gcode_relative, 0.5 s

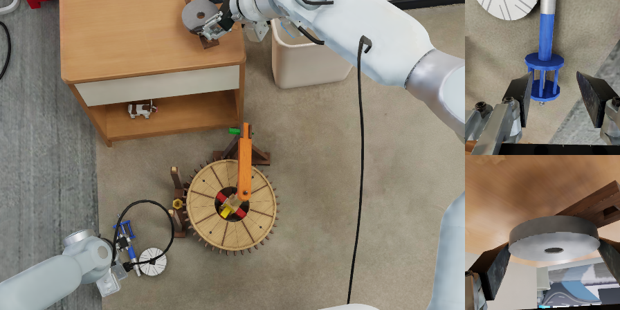R 744 15 499, 41 58 -71, -82 58 0, 80. L 386 312 78, 28 -6 -96, -23 96 -13, 42. Camera 97 64 1443, 33 -6 -94, -18 -98 0

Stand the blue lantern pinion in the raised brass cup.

T1 G91 G1 X0.0 Y0.0 Z0.0 A0.0 B0.0 C0.0 S39.5
T2 G91 G1 X8.7 Y-5.9 Z-46.6 A7.0 B-4.1 C-1.5 S41.6
